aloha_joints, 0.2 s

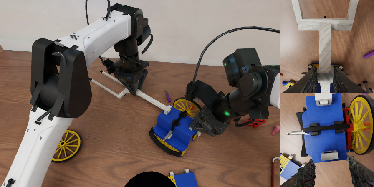R joints 10 83 59 -46 -17 -41, 303 -149 141, 28 33 -90, 80 -59 3, 45. L joints -21 141 140 -89 11 -82, 425 47 125, -7 -17 -98, 86 -51 2, 19. Camera -25 2 567, 70 4 -71, 9 -100 3
[-0.360, 2.468, 2.446, -1.552, 0.190, -1.426, 0.21, 0.178, 1.451, 1.026, -0.796, -0.293, -0.724, 0.48]

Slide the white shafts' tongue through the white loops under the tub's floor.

[-0.360, 2.468, 2.446, -1.552, 0.190, -1.426, 0.05, 0.166, 1.469, 1.030, -0.802, -0.332, -0.753, 0.49]
